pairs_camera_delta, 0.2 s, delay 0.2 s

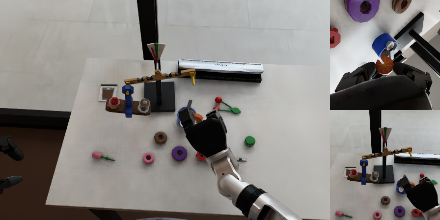R 83 22 735, -7 -41 91, -74 -59 -32, 32, tips -13 58 126, -14 98 123, -48 37 56. L -316 124 613, 57 30 77, -13 -89 44, 33, tips 23 65 122, 27 106 128, 51 42 48. Camera 709, -1 -50 -86

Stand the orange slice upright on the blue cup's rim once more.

R: position x=+1 y=-8 z=+7 rotation rx=+0.7 ry=+1.1 rz=+0.1 grip=-32 index index_x=+0 index_y=+0 index_z=+0 | L: position x=-2 y=-3 z=-2 rotation rx=+0.5 ry=-0.6 rz=-0.4 grip=-3 thumb thumb_x=+0 thumb_y=+0 thumb_z=+0 index index_x=+0 index_y=+0 index_z=+0 middle middle_x=+0 middle_y=+0 middle_z=+0
